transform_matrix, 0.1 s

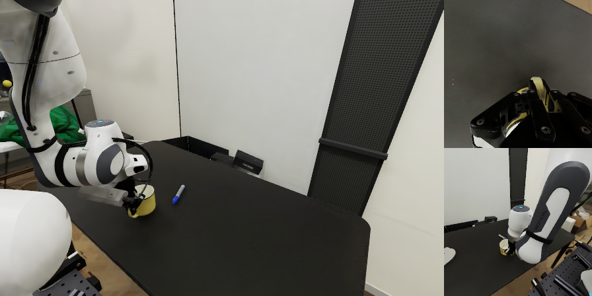R 375 265 69, 13 5 -99, -30 95 0, 13. Camera 38 -313 603, 77 48 -43, 54 -84 3
matrix: -0.944 -0.301 0.134 0.375 -0.297 0.954 0.047 0.265 -0.141 0.004 -0.990 0.069; gripper: 0.013

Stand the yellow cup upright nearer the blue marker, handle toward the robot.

matrix: -0.950 -0.281 0.133 0.391 -0.278 0.960 0.040 0.263 -0.139 0.001 -0.990 0.061; gripper: 0.000
